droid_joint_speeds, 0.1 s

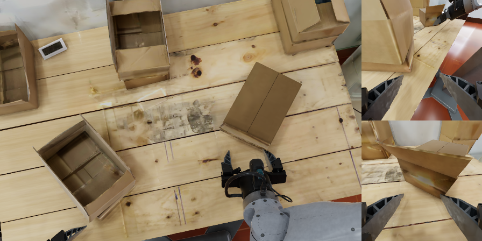R joints -66 -46 -13 -97 65 -33 -67, 292 -168 28, 78 -10 -62, -13 -99 0, 78. L joints 137 -33 -72 -97 -19 -17 -14, 160 207 41, 47 -61 -64, -79 -61 1, 78. Camera 147 19 1071, 23 -5 -97, -20 -98 0

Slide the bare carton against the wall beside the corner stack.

[0.03, 0.01, 0.14, 0.05, 0.20, -0.07, 0.00, 0.00, -0.38, 0.08, -0.02, 0.27, -0.24, 0.04, -0.45, 0.00]
